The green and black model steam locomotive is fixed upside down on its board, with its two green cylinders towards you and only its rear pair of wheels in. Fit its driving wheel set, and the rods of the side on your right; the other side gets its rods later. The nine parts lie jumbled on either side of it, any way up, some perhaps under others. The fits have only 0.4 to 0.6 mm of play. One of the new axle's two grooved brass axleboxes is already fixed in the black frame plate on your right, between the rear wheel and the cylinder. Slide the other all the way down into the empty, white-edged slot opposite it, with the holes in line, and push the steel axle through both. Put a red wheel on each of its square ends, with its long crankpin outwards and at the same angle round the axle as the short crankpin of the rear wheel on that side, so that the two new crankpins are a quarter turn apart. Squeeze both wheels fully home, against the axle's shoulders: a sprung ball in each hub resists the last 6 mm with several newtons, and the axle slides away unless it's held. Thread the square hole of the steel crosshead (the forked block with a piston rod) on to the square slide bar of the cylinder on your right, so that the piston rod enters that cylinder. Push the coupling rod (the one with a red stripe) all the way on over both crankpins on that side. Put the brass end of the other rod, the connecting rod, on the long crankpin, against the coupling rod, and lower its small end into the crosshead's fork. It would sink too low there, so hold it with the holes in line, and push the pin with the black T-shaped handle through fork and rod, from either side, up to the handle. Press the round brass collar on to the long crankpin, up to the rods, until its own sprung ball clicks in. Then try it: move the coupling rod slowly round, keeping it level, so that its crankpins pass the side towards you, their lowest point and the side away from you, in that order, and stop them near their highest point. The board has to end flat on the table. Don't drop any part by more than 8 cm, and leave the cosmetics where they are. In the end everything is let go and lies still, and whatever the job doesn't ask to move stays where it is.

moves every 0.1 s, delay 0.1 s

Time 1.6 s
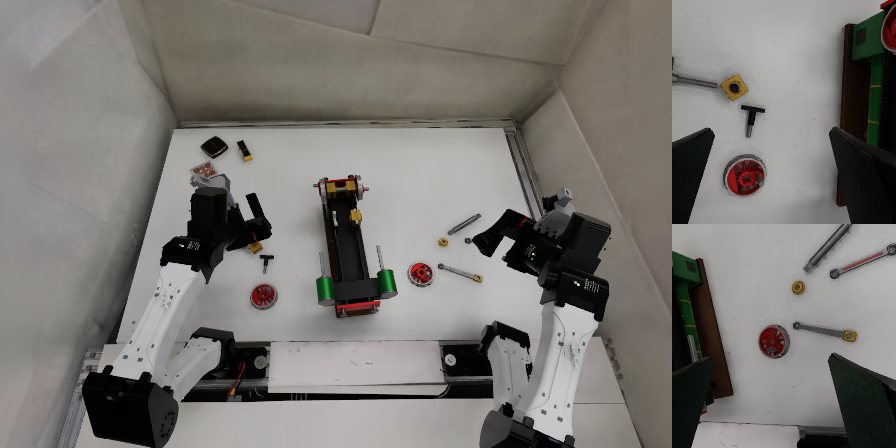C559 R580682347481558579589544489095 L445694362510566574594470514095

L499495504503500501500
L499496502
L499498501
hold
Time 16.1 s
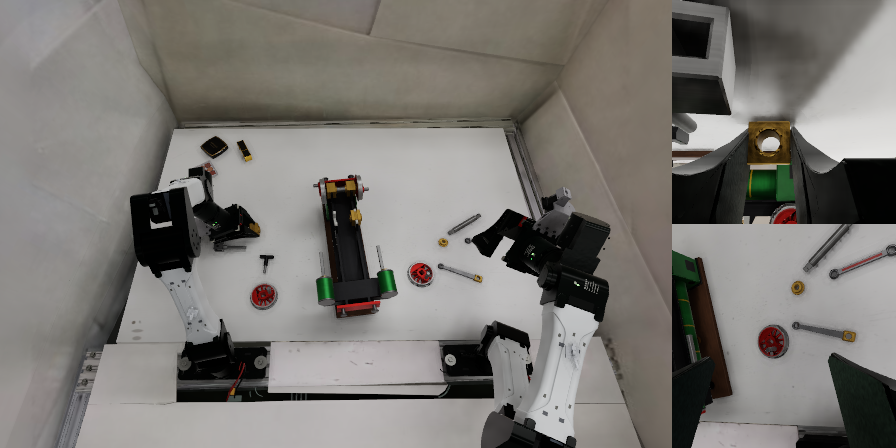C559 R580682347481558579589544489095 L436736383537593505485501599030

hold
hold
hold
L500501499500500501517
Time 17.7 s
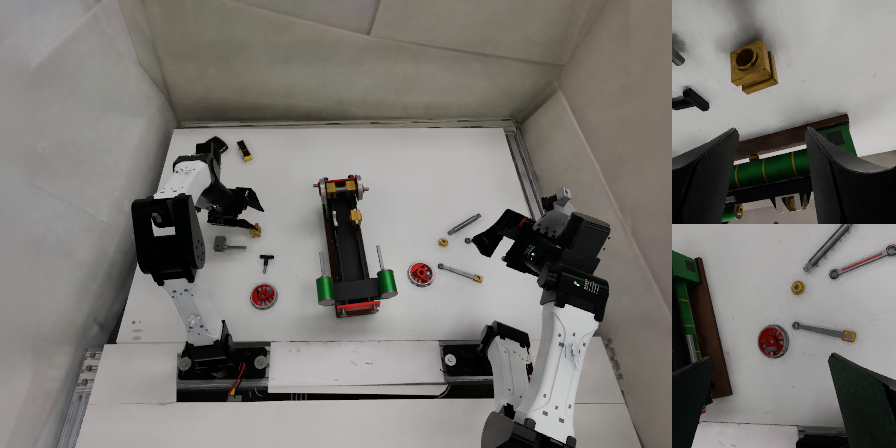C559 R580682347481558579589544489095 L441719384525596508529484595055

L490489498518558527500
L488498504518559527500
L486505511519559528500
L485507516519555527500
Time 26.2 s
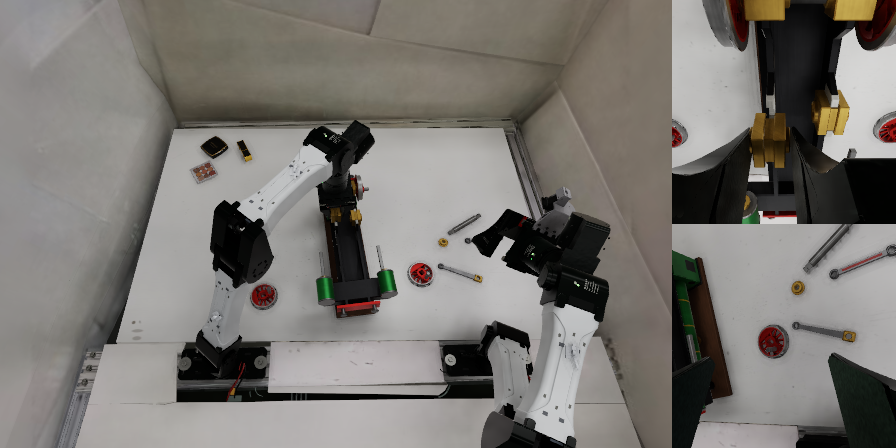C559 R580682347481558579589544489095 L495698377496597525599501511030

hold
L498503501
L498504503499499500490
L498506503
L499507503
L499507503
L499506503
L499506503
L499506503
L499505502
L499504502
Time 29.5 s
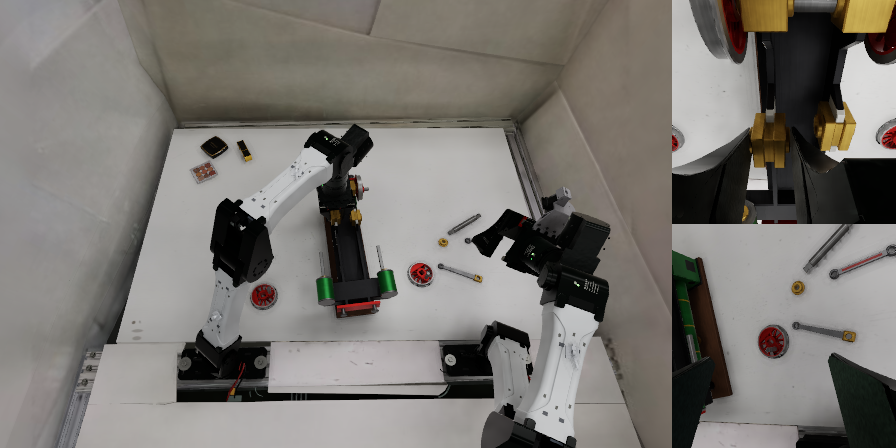C559 R580682347481558579589544489095 L495702377496597524599501512030

L498500499
L500498499
L502496498
L503496498
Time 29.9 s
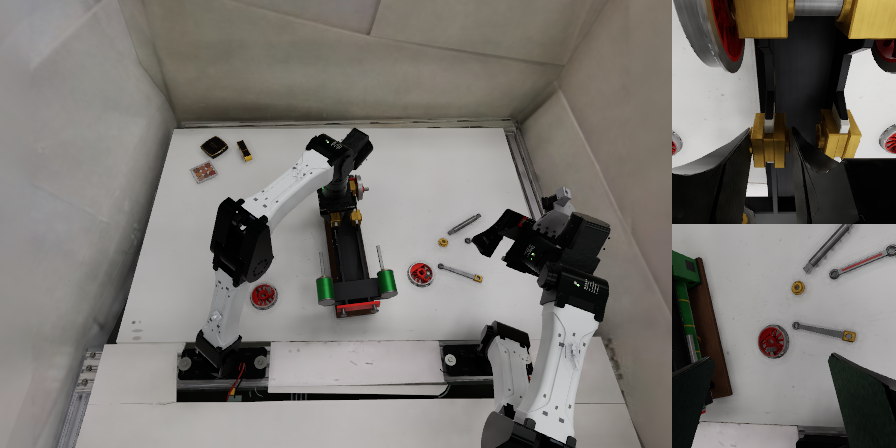C559 R580682347481558579589544489095 L495705377496597523599501512030

L504497498
L504498499
L504499499
L502500500
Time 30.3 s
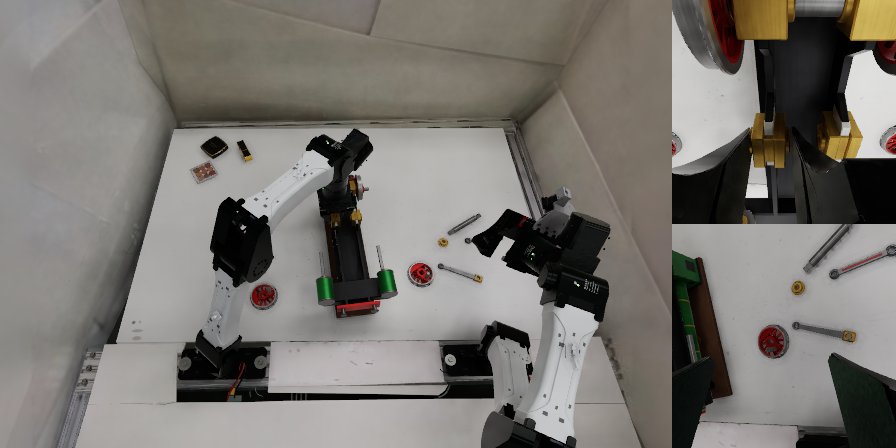C559 R580682347481558579589544489095 L495706377496597523599501512030

L500501500
L499500501
L500500502
hold
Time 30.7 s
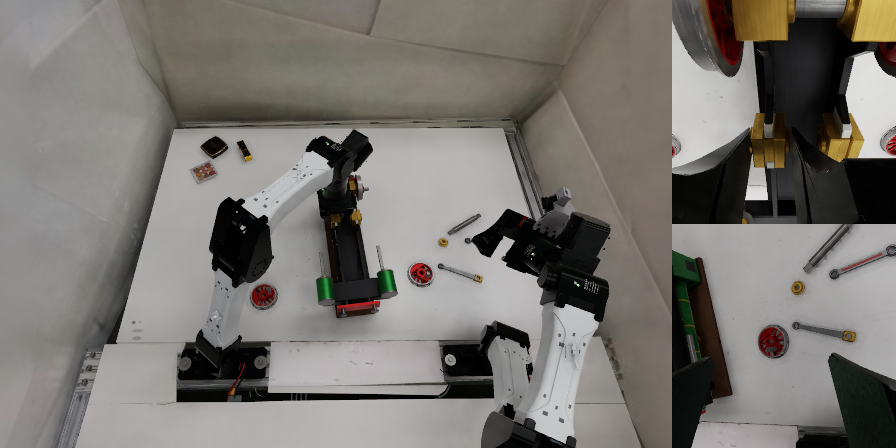C559 R580682347481558579589544489095 L495706377496597524599501512030

L500499502
L501499500
L502499499
L502499497
L502498496
L502498496
L502498496
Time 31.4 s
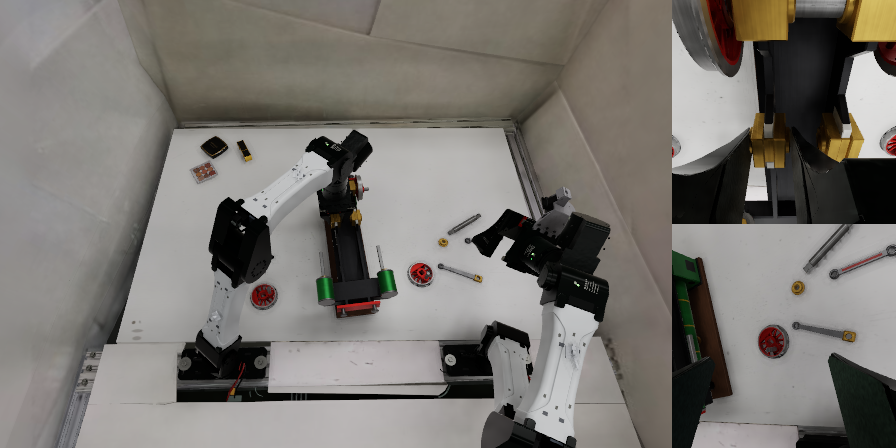C559 R580682347481558579589544489095 L495706377496597524599501512030

L500498498
L499497500
L499497500
L500497500
L500497499
L500497499
L500497499
L500497500
L500500500500500500490
hold
hold
hold
hold
hold
hold
hold
L501501499
L502502499500500501490
L502502499
L502502499
L501502500
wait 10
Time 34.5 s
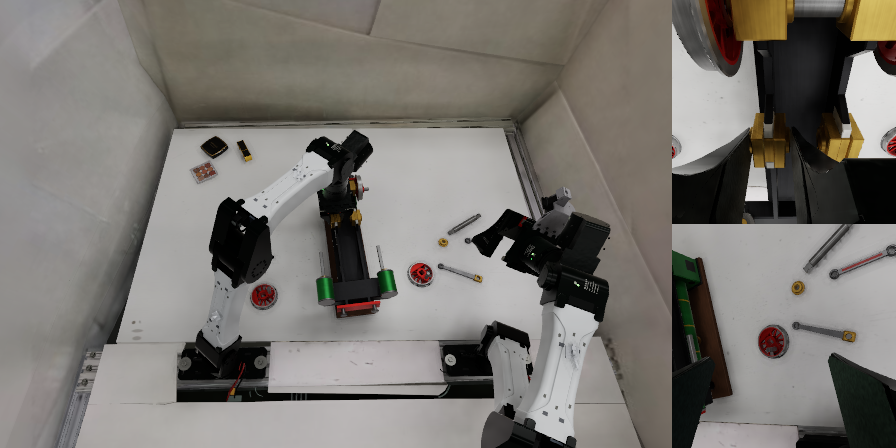C559 R580682347481558579589544489095 L495706377496597524599501511030

hold
hold
L500501500500500500514
L500501500500500500512
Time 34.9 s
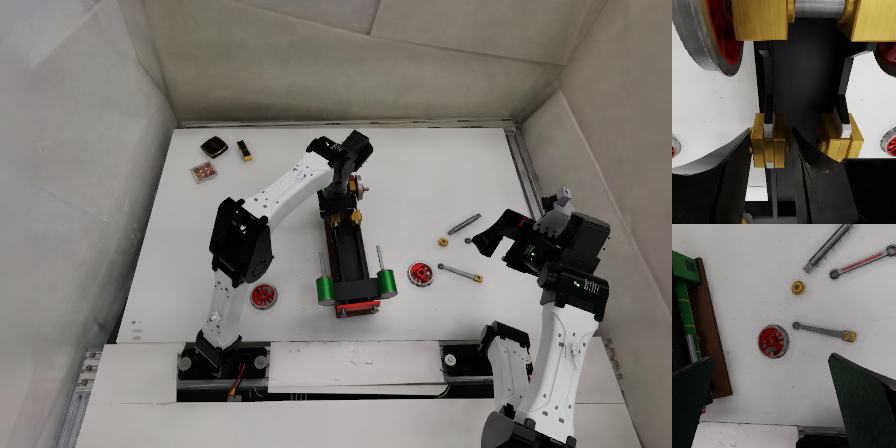C559 R580682347481558579589544489095 L495706377496597524599501512030

L500501500500500500511
L500497500
L500480500
L500467500
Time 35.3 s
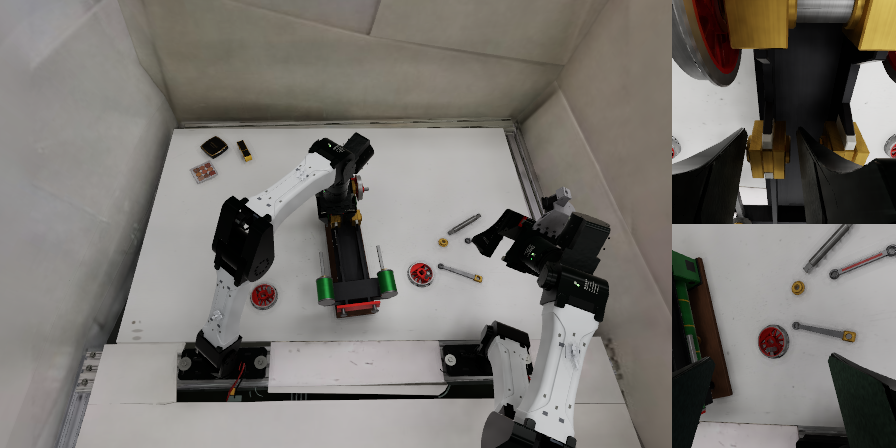C559 R580682347481558579589544489095 L495708377494597523599503512041

L490458497501501499539
L478456492499501499539
L453471477495502502529
L442473468495503499500
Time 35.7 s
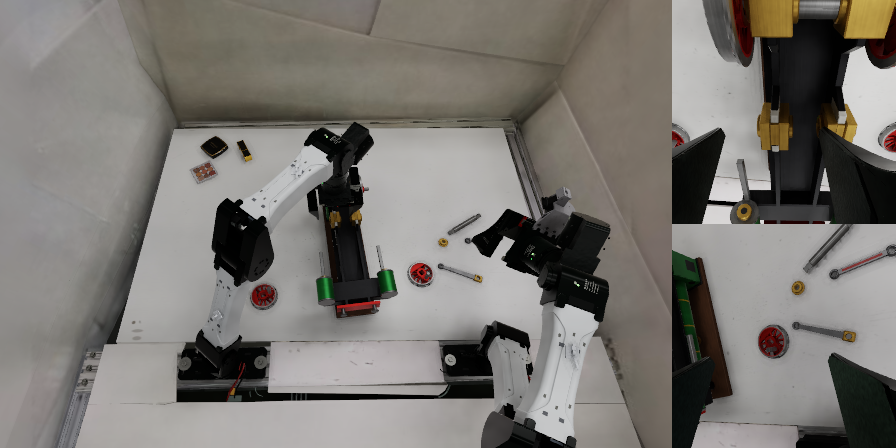C559 R580682347481558579589544489095 L494701378494597524599503512079

L430477457495504498500
L429480454497506497500
L436497451496507496500
L445511452496508495500
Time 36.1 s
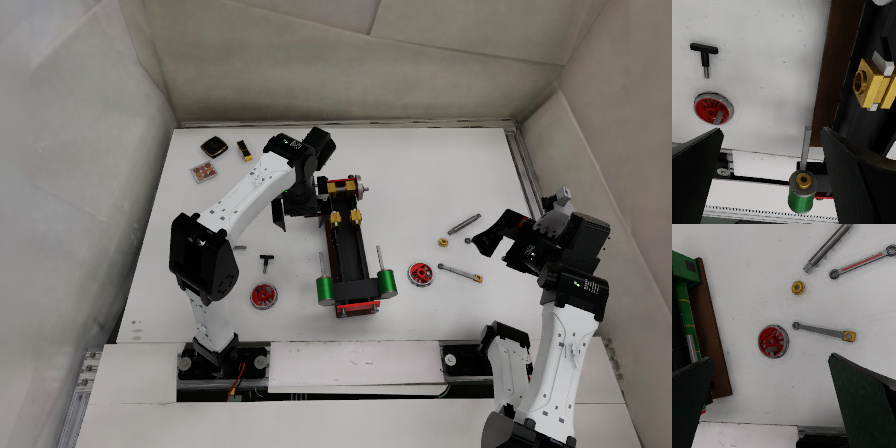C559 R580682347481558579589544489095 L473696365492598518599505513081

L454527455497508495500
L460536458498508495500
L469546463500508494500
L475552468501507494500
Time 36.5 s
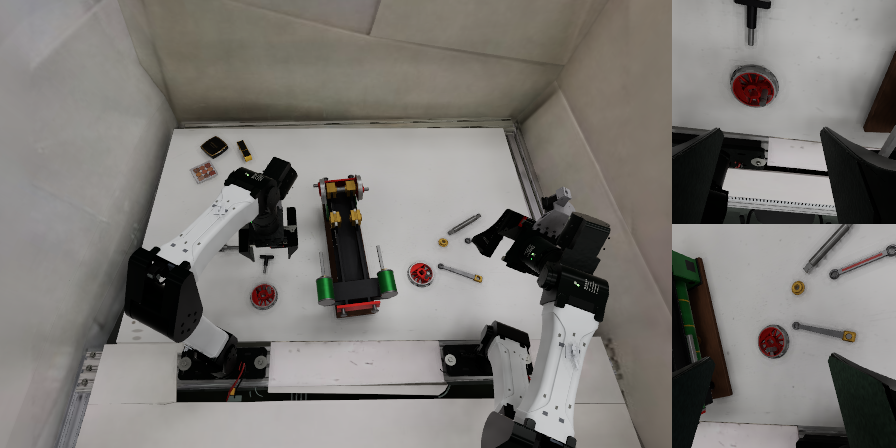C559 R580682347481558579589544489095 L456705348493599512599506510081

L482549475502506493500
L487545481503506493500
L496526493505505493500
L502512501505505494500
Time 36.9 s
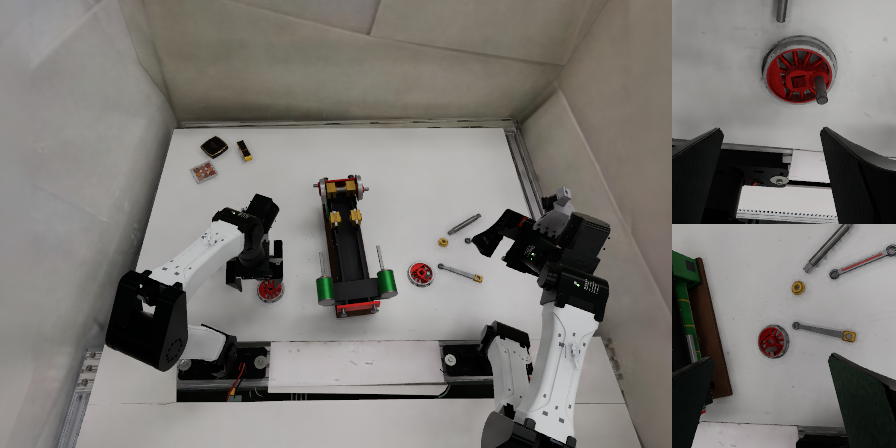C559 R580682347481558579589544489095 L448721337494599509600506507081

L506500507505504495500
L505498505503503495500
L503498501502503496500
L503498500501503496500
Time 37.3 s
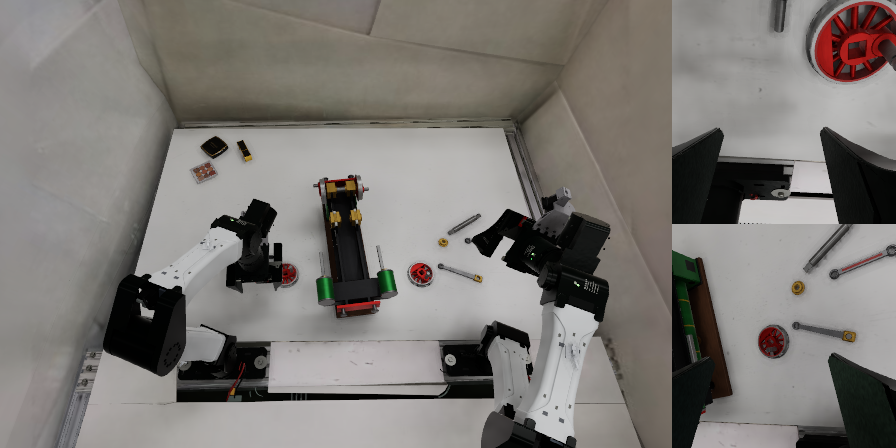C559 R580682347481558579589544489095 L448723338496599512600503506081

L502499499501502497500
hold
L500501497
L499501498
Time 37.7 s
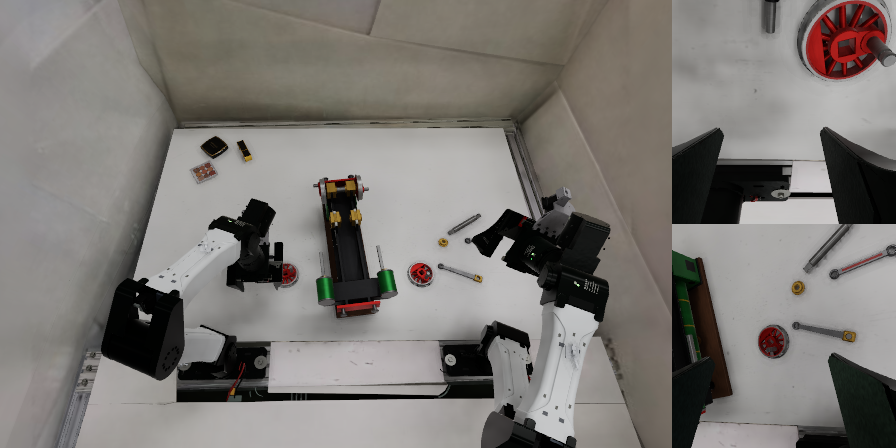C559 R580682347481558579589544489095 L449723338499599514600500504081

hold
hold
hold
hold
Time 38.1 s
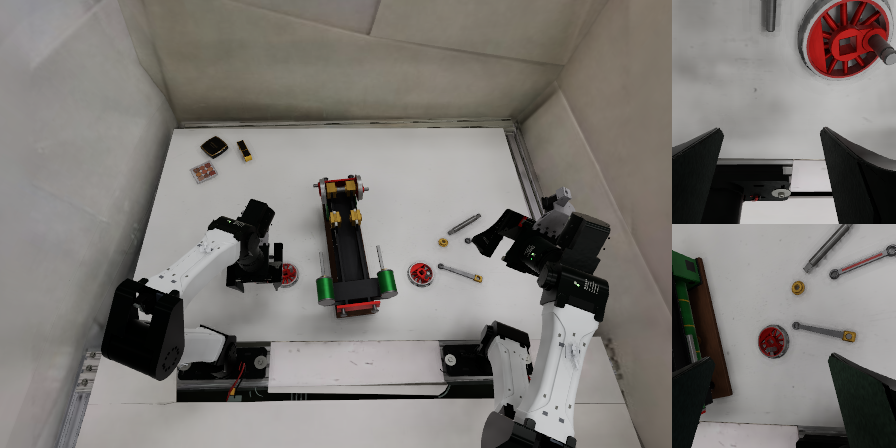C559 R580682347481558579589544489095 L448723338500599514600500504081

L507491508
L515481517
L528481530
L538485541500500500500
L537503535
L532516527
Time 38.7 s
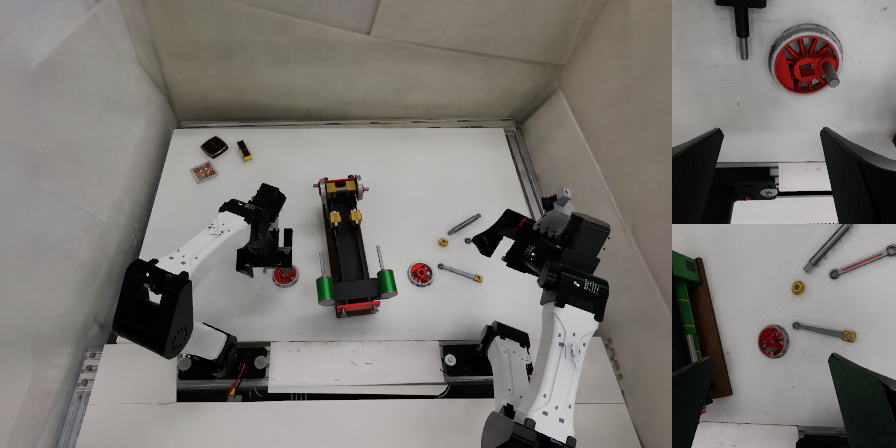C559 R580682347481558579589544489095 L457719348500599514600499501081

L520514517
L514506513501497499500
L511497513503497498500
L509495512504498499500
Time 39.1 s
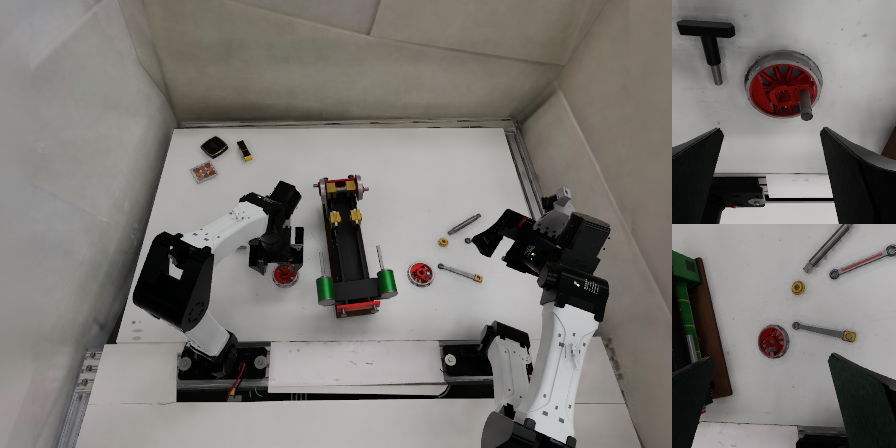C559 R580682347481558579589544489095 L460724350499599510600501502081

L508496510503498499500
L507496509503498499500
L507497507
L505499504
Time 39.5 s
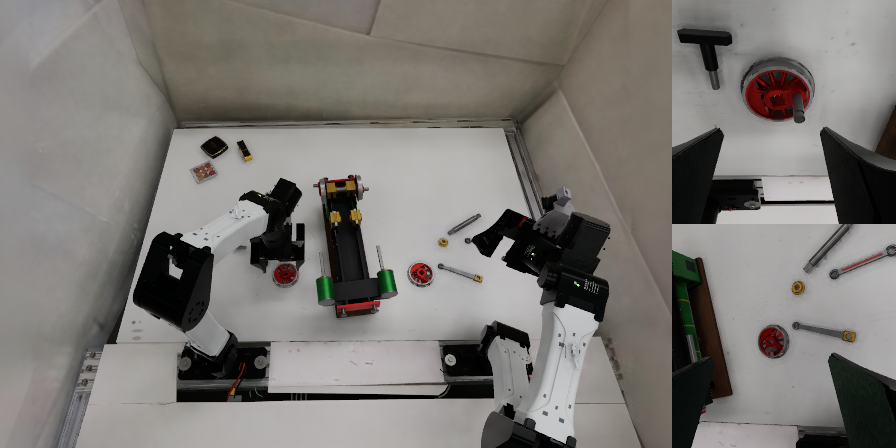C559 R580682347481558579589544489095 L461723352501599513600499503081

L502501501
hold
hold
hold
